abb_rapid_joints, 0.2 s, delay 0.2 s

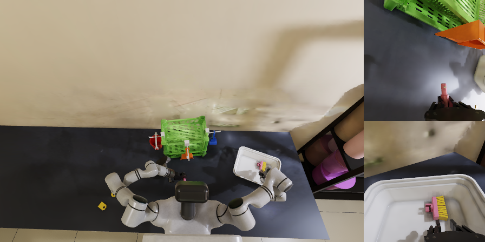R joints 43 55 139 -81 127 -47 26, 328 -551 64, 65 -19 -73, -36 -93 -8, 27. L joints -31 -87 130 106 109 55 111, 262 23 101, 7 -59 -80, 22 -78 59, 15. Camera -126 14 1422, 54 2 -84, 3 -100 -1
T_ROB_R: MoveAbsJ [42.5,55.4,138.8,-80.6,126.5,-46.9,25.7], vmax, fine, tool0;
T_ROB_R: g_MoveTo 27.3;
T_ROB_L: MoveAbsJ [-31.5,-87.0,129.7,105.7,109.4,55.1,111.3], vmax, fine, tool0;
T_ROB_L: g_MoveTo 15.5;

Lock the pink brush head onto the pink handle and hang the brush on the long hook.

T_ROB_R: MoveAbsJ [41.8,58.5,139.5,-74.5,124.9,-44.3,29.6], vmax, fine, tool0;
T_ROB_R: g_MoveTo 59.6;
T_ROB_L: g_MoveTo 0.0;
